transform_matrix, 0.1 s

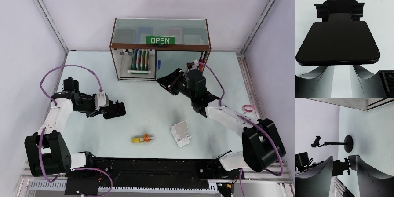R 349 -31 228, 72 64 -27, 5 -43 -90, 35. L 261 249 117, 28 -68 -68, -96 -21 -18, 24. Camera -169 6 955, 51 2 -86, 2 -100 -2
right matrix: 0.697 0.047 0.716 0.349 -0.632 -0.432 0.644 -0.031 0.340 -0.901 -0.271 0.228; gripper: 0.035
left matrix: 0.015 -0.961 0.275 0.261 -0.706 -0.206 -0.678 0.249 0.708 -0.184 -0.682 0.117; gripper: 0.024

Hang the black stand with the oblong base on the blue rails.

right matrix: 0.832 0.295 0.469 0.327 -0.271 -0.521 0.809 -0.012 0.483 -0.801 -0.354 0.220; gripper: 0.034
left matrix: -0.319 -0.880 0.352 0.306 -0.587 -0.108 -0.803 0.209 0.744 -0.463 -0.482 0.203; gripper: 0.000
